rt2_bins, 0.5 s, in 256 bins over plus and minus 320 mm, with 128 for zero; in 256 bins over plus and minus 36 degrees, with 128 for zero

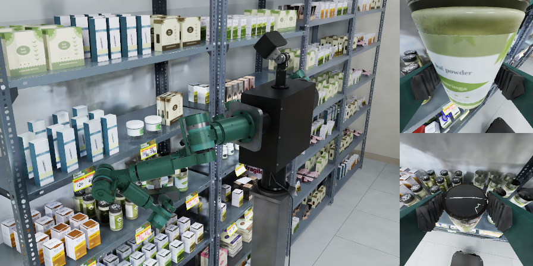R 439 48 269, 85 12 -51, 14 -99 0, 57. L 386 263 195, 78 -58 -25, -59 -80 1, 67. Camera -710 1447 1041, 55 -76 -34, -81 -58 0

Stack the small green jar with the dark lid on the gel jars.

0 130 133 127 127 128 128 115 128 128 128 128 128 128 86
